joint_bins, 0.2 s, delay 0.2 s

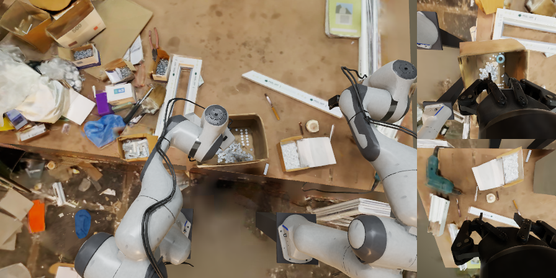R joints -9 -3 -1 -117 -1 115 -6, 530 -404 310, 0 0 -100, 8 100 0, 87. L joints -29 -19 4 -142 5 122 59, 393 142 261, 1 6 -100, 100 3 1, 40. Camera 174 135 1285, 20 1 -98, 4 -100 0

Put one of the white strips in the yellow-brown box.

128 128 128 128 128 128 128 255 126 140 125 127 127 141 124 119
